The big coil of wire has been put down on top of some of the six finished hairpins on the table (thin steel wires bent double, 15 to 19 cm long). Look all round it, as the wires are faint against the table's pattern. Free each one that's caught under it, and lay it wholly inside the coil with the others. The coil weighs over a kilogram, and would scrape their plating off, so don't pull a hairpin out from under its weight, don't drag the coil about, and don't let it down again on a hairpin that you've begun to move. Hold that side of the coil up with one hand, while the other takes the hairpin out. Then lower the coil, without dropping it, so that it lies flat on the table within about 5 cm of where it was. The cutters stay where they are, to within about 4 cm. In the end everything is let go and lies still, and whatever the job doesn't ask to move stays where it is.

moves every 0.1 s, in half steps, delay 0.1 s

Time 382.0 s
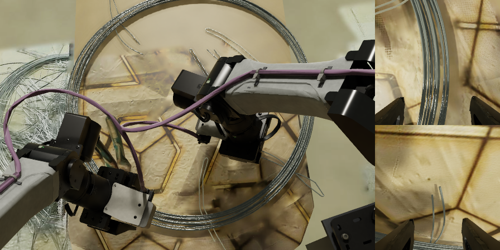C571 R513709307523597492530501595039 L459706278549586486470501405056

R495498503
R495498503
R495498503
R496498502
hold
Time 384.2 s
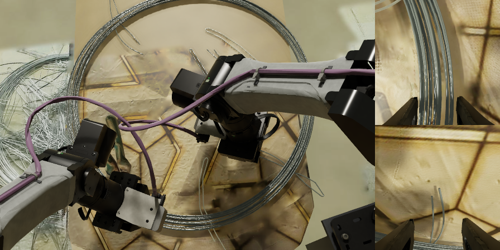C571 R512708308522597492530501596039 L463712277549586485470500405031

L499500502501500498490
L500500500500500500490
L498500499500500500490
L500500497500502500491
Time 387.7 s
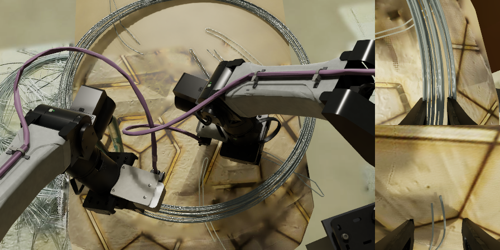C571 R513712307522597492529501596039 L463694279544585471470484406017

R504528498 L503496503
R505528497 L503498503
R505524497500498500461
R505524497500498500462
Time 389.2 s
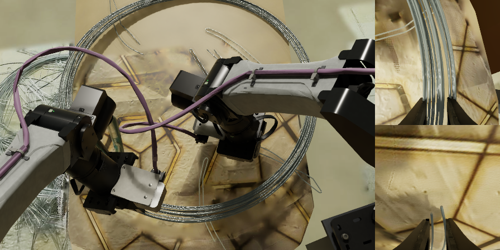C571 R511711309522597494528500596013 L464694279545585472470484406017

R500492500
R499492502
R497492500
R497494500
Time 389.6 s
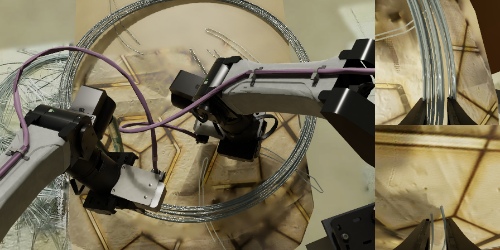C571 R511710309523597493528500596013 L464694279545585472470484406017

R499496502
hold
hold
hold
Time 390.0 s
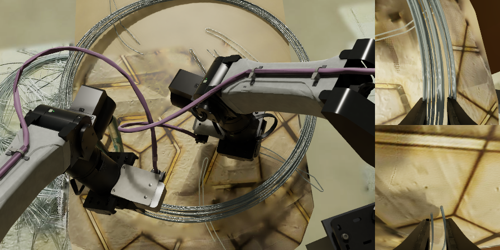C571 R511710309523597493527500596013 L464694279545585472470484406017

hold
R480498515
R464498530
R441502549
R436510558498502499490
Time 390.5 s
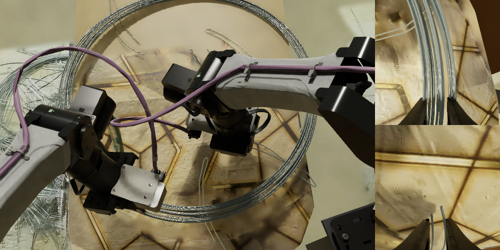C571 R506708312521598494527500596013 L464694279545585472470484406017

R436512564497504495490
R438510563497504495490
R451510553495504493490
R464514540496502492490
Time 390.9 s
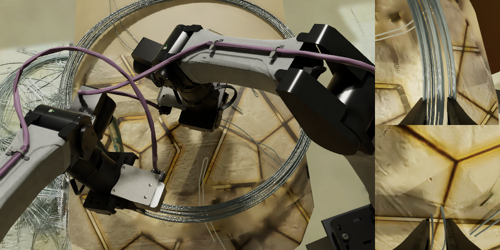C571 R492708323518598495528500596013 L464694279545585472470484406017

R484522523495502491490
R493530515495500491490
R499538510495500491490
R499544510496500492490
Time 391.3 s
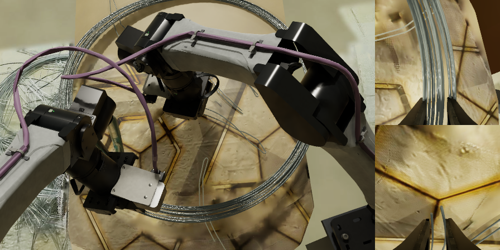C571 R486711328520598494529500596013 L464694279545585472470484406017

R502536507497502495520
R505526504498502496520
R505516504500502497516
R503514505
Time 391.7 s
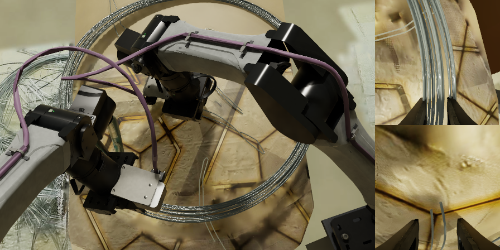C571 R486713329521597493529501596031 L464694279545585472470484406017

R503514505
R502514504
R503488503
R502460501
R504426493498504499500
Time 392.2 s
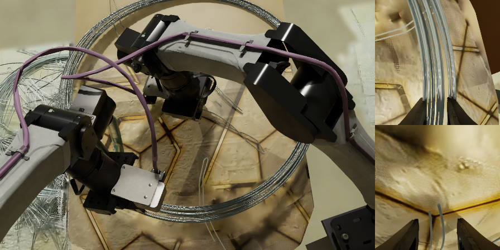C571 R486713329521597493529501596031 L464694279545585472470484406017

R506400484498508499500
R510414475498522499500
R511428468500538500500
R511448462502548501500
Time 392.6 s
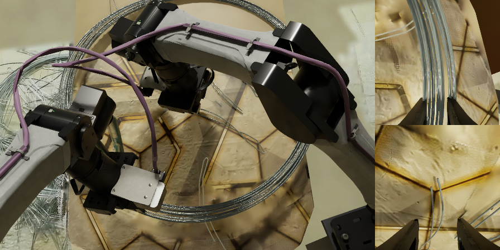C571 R486703329522597491536501593031 L464694279545585472470484406017

R506464458502554501500
R507476454502558501500
R504480451500558503500
R498480449502558504500
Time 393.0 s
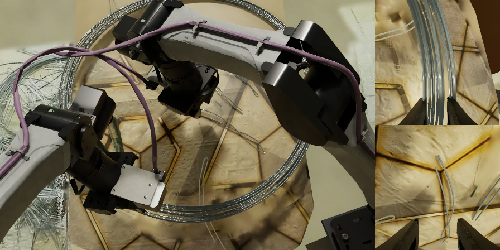C571 R488702325521597486556499583031 L464694279545585472470484406017

R491480451505558507500
R490480453505560507500
R490482453505560507500
R489482454504560508500
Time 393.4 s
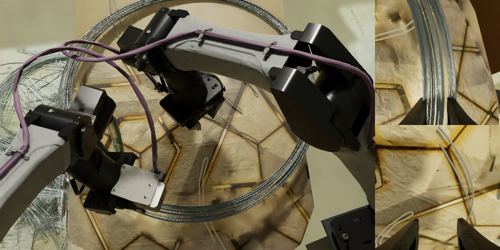C571 R489701318518597481579498562031 L464694279545585472470484406017

R489484454504560508500
R489484454506560508500
R489484454506560508500
R489486454506560508500
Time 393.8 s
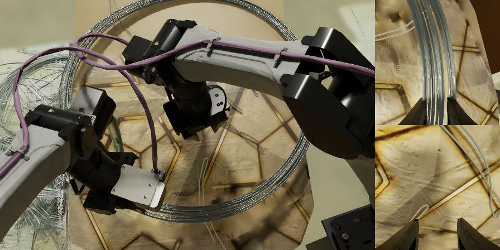C571 R489701312513597479591497541031 L464694279545585472470484406017

R487486456504560508500
R486490460504560508500
R487492463504560508500
R489498463505554507500
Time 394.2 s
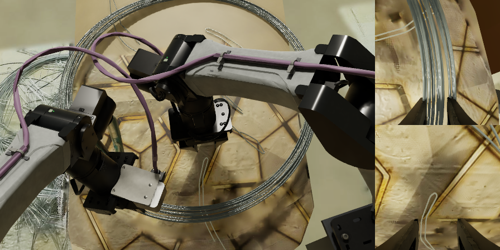C571 R489702306506597478599496510031 L464694279545585472470484406017

R489504463505548507500
R487526466504540508500
R486544473504532508500
R486534483504522508500
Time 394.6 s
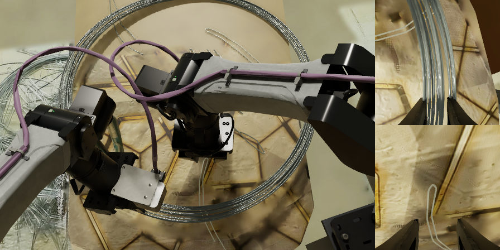C571 R490705301503598478600495492031 L464694279545585472470484406017

R484514492505512509500
R483502496504506508500
R491500492503504505500
R496498492
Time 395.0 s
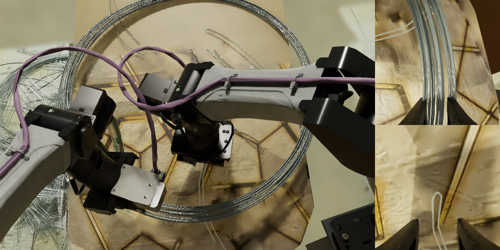C571 R488708301499598479599498485031 L464694279545585472470484406017

R501498490
R501496493
R498494496
R497490500
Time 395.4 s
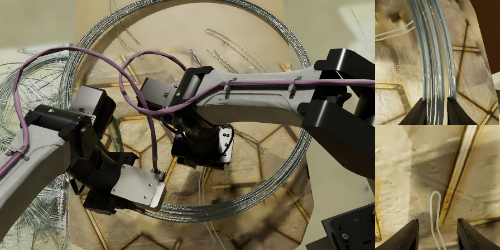C571 R488709300499598480599498485031 L464694279545585472470484406017

R497492500
R500496500
hold
hold
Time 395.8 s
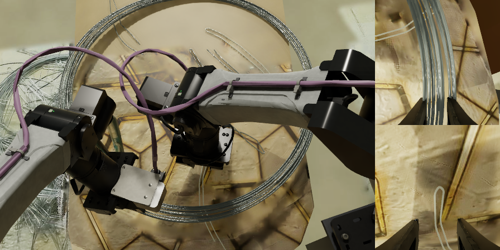C571 R488708300497598480599500484031 L464694279545585472470484406017

hold
R498514499498508499500
R495528496498518499500
R495532496498516499500
R495534496498510499500
R495532496
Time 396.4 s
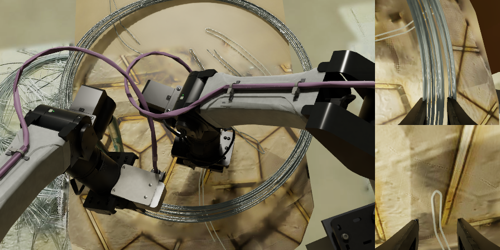C571 R487710300496598481598500478031 L464694279545585472470484406017

R498536496
R504540495
R505542497
R504534498497502497469
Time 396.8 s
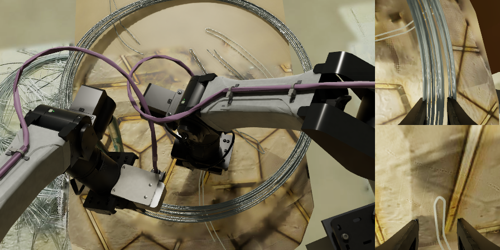C571 R487713299495598481597501478031 L464694279545585472470484406017

R501526498497502497469
R501520498497502497488
R503520500498500496494
R503520500498500496494
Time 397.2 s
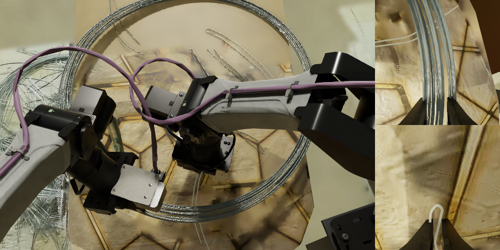C571 R487714299494598481597501477007 L464694279545585472470484406017

R502520501498500496494
R502494501
R499470502
R495464509
R489462517
R490472515
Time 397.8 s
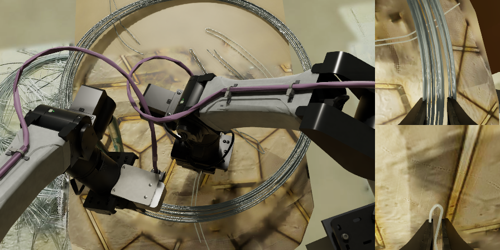C571 R487711299495598480597500477007 L464694279545585472470484406017

R499482510
R505492504
R505494504
R502494507
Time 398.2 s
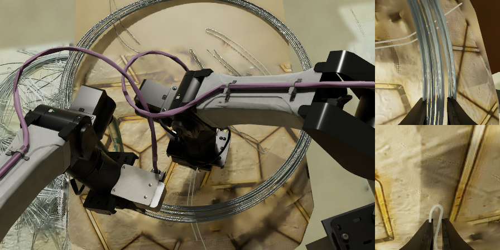C571 R486709300495598480597500477007 L464694279545585472470484406017

R501494506
R501494506
R501496506
R502498504
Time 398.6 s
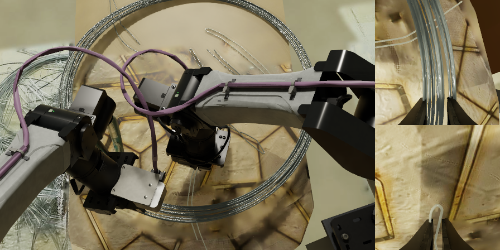C571 R486709300496598480597499477007 L464694279545585472470484406017

hold
hold
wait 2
R486500520
R474500541500498500494
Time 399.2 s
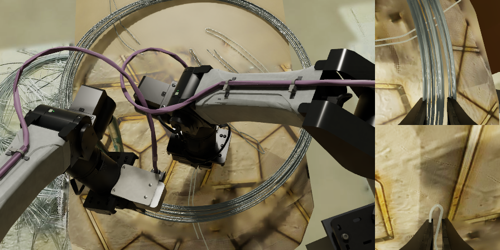C571 R486708300496598480597499478007 L464694279545585472470484406017

R457500568502494501494
R453500581500490500494
R454500584498488499494
R459500583498488496494
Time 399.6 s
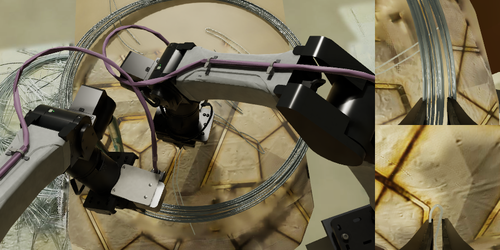C571 R477709312494598480598501479007 L464694279545585472470484406017

R472504565498488493494
R484508547498488493494
R498518524496490492494
R501524514496494492494
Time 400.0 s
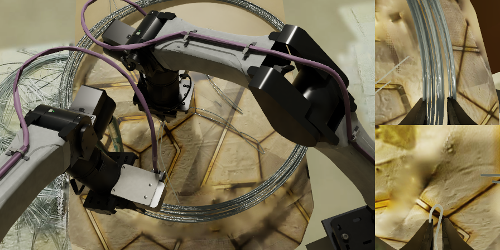C571 R469709325494598480598502483007 L464694279545585472470484406017

R504532511498496493494
R501536511
R502526507500498497520
R501514506501498498520
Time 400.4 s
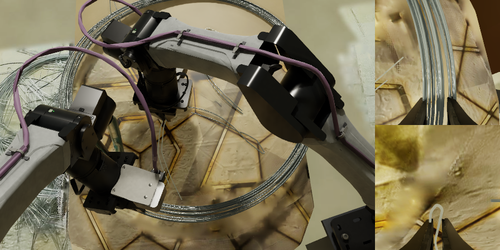C571 R469714326497598478599499485009 L464694279545585472470484406017

R500512503503500500515
R500512503
R500512503
R500512503
R500486503
R500462503
R503422503
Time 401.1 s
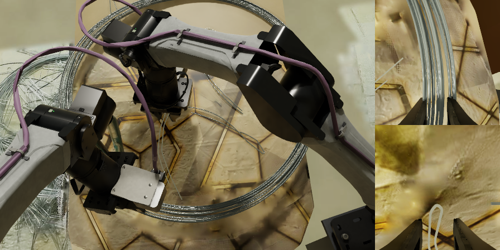C571 R469714327498598478599499485025 L464694279545585472470484406017

R506382502503498500500
R513384500506482502513
R524402494509468502513
R535424490513458500518
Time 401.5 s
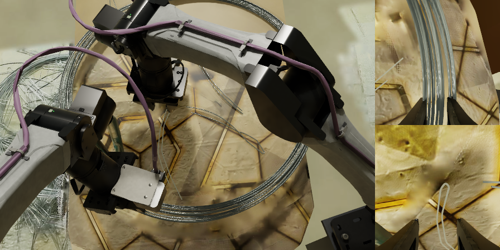C571 R468704328497598481599501489034 L464694279545585472470485406017

R533430491514452502511
R534434494516448503517
R529436493517446504512
R528436492519446505518
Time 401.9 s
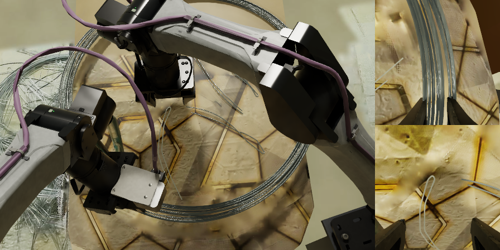C571 R473698329501599487600501510057 L464694279545585472470485406017

R522436492520444507512
R518436494521444509517
R515438497521444509512
R514444496518450510513
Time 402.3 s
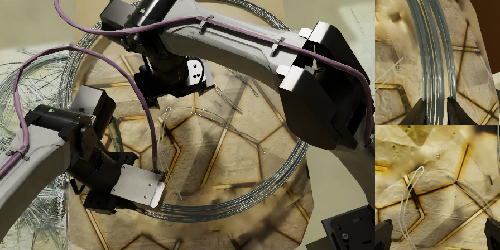C571 R477693328502600494594500534079 L464694279545585472470485406017

R510448498518454510508
R504456495514468509500
R498462496509478508500
R494468495506488508500
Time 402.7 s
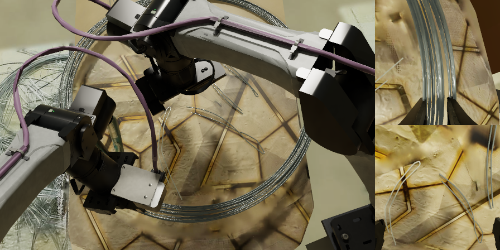C571 R480690328501600501586499551089 L464694279545585472470485406017

R496470492505492507500
R496470492503494505500
R498470490503496505500
R496472492503496505500
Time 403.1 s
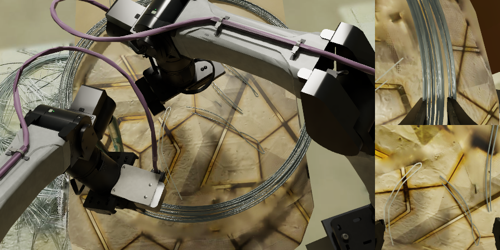C571 R480689329500600502584499554089 L464694279545585472470485406017

R499478494
R501490496
R504502498
R504506498
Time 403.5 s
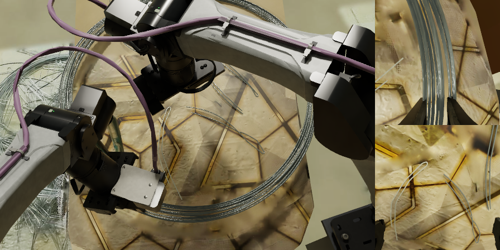C571 R479685328497600504583500555089 L464694279545585472470485406017

R501506498
R501506498
R500506500
R500506500
R500506500
R500506500
R500506500
R500506500
R500504500
R500504500
R500504500
R500504500
R500504500
R500504500
R500504500 L498520499504500498500
L497538495508500496500
L498556490511500496500
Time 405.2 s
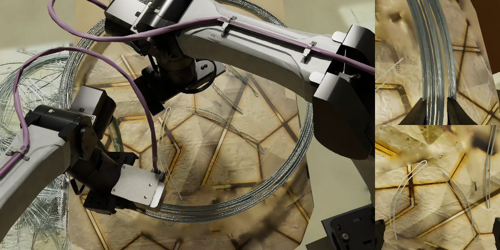C571 R479685328498600503583500555089 L464696280545585473470486406017

L496560492514500496500
L497554495514500496500
L497548495513500497500
L495536496510500498500
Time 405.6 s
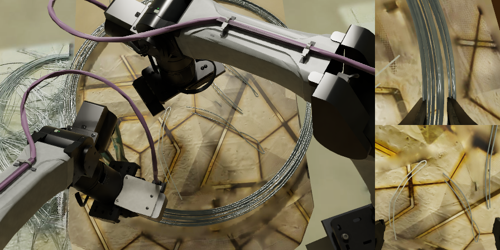C571 R479685328498600503583500555089 L464704279547585478470493405017

L495530496507500498500
L495526496506500499500
L495528493504500498500
L495524493
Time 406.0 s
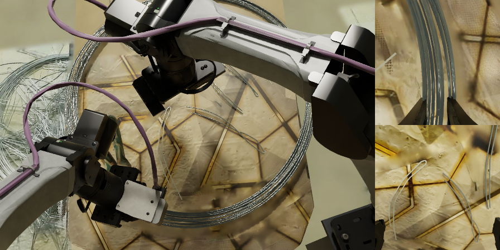C571 R479685328498600503583500555089 L464708278548586482470497405017

L495524493
L495526493503500500500
L495526493
L495526493
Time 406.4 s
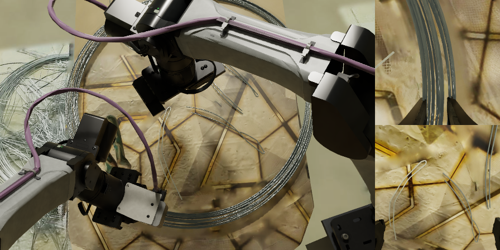C571 R479685328498600503583500555089 L464709278549586484470499405017

L495524493
L495522493
L495520493
L495518493
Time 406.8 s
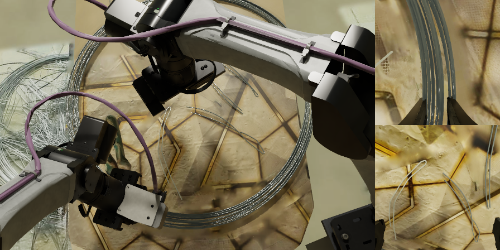C571 R479685328498600503583500555089 L464710278549586485470500405017

L495518493
L495516493
L495512493
L496508492
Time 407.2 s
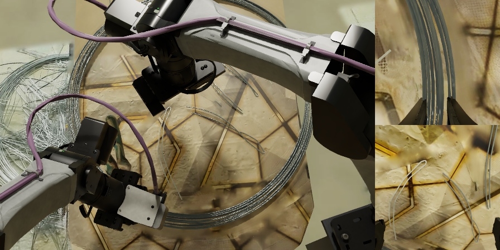C571 R479685328498600503583500555089 L464712278549586485469501405017

L496504492
L496504492
L496504492
L496504492
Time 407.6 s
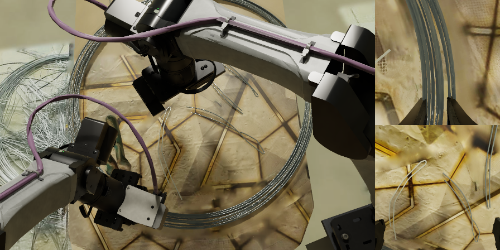C571 R479685328498600503583500555089 L464712278549586485469501405017

L496504492
L496504492
L495502493
L497502495
